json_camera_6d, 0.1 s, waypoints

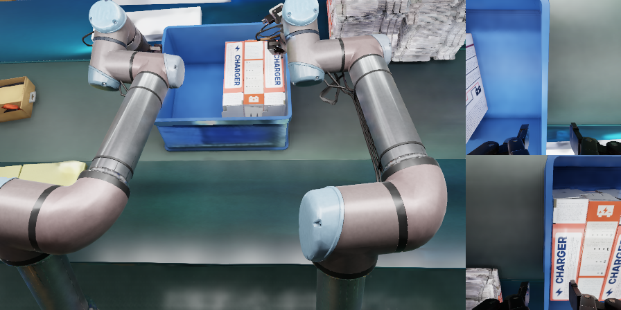R 172 -301 1108, 9 4 100, -100 1 9, 49. L -263 -294 1148, 7 6 100, -100 1 7, 50. Camera 1160, -8 -46 -88
{"right": {"position": [0.172, -0.301, 1.108], "rotation": [0.008, 0.999, -0.043, -0.996, 0.012, 0.085], "gripper": 0.049}, "left": {"position": [-0.263, -0.294, 1.148], "rotation": [0.004, 0.998, -0.057, -0.997, 0.009, 0.073], "gripper": 0.050}}

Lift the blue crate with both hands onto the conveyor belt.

{"right": {"position": [0.171, -0.299, 1.106], "rotation": [0.014, 0.999, -0.052, -0.996, 0.018, 0.084], "gripper": 0.050}, "left": {"position": [-0.262, -0.294, 1.145], "rotation": [0.003, 0.998, -0.056, -0.997, 0.007, 0.074], "gripper": 0.050}}
